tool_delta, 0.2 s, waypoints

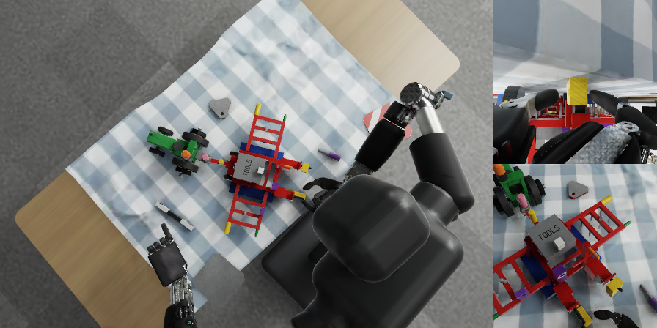R 180 1085 16, -85 52 10, -12 -1 -99, 31, tips 16 22 146, -1 78 139, -2 40 81, -17 39 79, -33 39 78. L -215 960 -84, -24 71 66, -7 -69 72, 44, tips 7 19 147, 22 86 138, 14 40 79, 28 40 75, 44 41 72. Camera 1104, 0 99 10, 100 0 0

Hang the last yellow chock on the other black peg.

R499499504500500500496t500499500m500500500 L500500500500500500504t500500500i500500500
